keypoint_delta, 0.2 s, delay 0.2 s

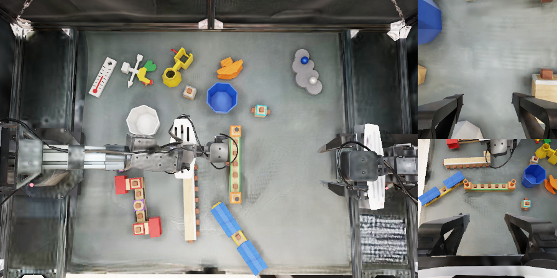R 244 591 1, -57 82 -1, 0 2 100, 55. L -60 801 70, 7 97 24, 0 24 -97, 60. Camera 864, 1 100 10, 100 -1 0

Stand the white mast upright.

R500500500500500495500500504 L508492441458501500539503489
